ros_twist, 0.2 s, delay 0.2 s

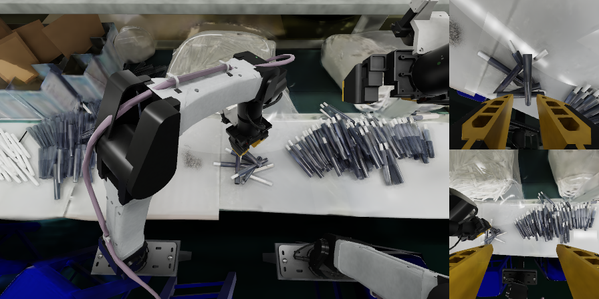R 267 -264 318, 48 2 -88, 2 -100 -2, 94. L 285 -54 86, -10 -6 -99, 60 -80 -2, 33. Camera 11 2 573, 48 2 -88, 2 -100 -1

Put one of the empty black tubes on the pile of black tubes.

right_twist: {linear: {x: 0.000, y: 0.000, z: 0.000}, angular: {x: 0.00, y: 0.00, z: 0.00}}
right_gripper: {position: 0.094}
left_twist: {linear: {x: 0.001, y: -0.001, z: -0.002}, angular: {x: 0.00, y: 0.00, z: 0.00}}
left_gripper: {position: 0.033}
